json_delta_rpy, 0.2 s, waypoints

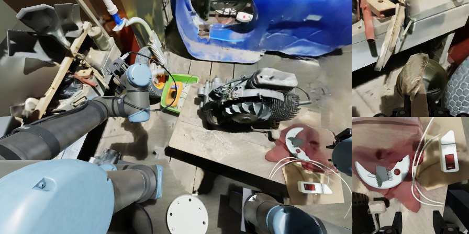R 257 -473 254, 1 1 -100, -100 -2 -1, 42. L 433 405 262, 32 64 -70, 89 -45 0, 23. Camera 76 -5 850, 35 18 -92, 21 -97 -11

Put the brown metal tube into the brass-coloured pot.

{"right": {"rotation": {"roll": 0.0, "pitch": 0.1, "yaw": 0.0}, "grip": 0.47}, "left": {"position": {"x": 40.2, "y": 29.2, "z": -44.7}, "rotation": {"roll": -2.8, "pitch": 1.4, "yaw": 3.1}, "grip": 0.00}}
